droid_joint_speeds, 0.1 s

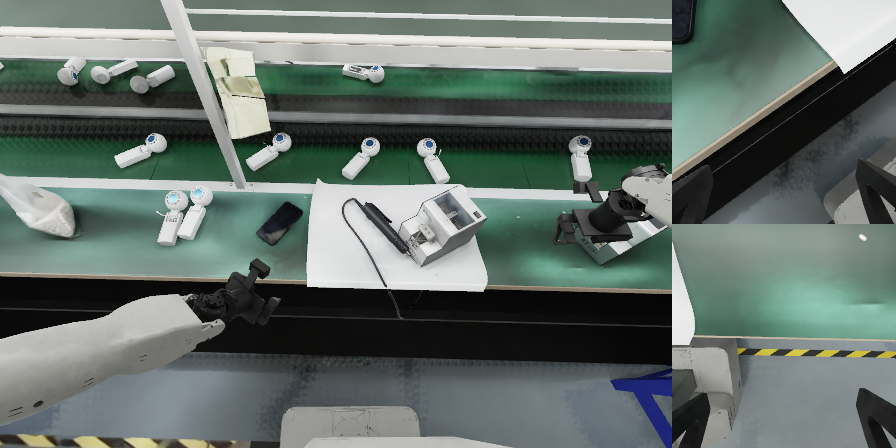R joints -68 -71 101 83 -109 -54 -19, 519 -517 199, 1 0 -100, 1 -100 0, 90. L joints 35 62 -90 -98 62 11 -12, 436 241 68, 48 -35 -80, -59 -80 0, 89. Torso joints -120. Base. Head 0 60. Camera 163 62 899, 50 -1 -87, -1 -100 1

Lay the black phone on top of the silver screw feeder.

[0.00, 0.00, 0.00, 0.00, 0.00, 0.00, 0.00, 0.01, 0.00, 0.00, 0.00, 0.00, 0.00, 0.00, 0.00, 0.01, 0.000, 0.050, 0.001, 0.00, 0.00, 0.00]
